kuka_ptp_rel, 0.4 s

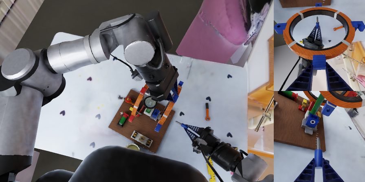R joints -42 -75 95 -92 132 35 62, 334 -203 89, 47 76 -44, 84 -24 50, 15. L joints -90 38 -56 -84 104 77 -50, 369 -90 338, -10 -46 -88, 96 -28 4, 24. Camera 140 -12 915, 36 8 -93, 23 -97 0

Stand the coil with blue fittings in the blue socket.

R: GRIP(0.0)
L: PTP_REL {A1 5.13, A2 0.96, A3 1.89, A4 -0.13, A5 -1.17, A6 0.31, A7 2.87}
L: GRIP(0.0)
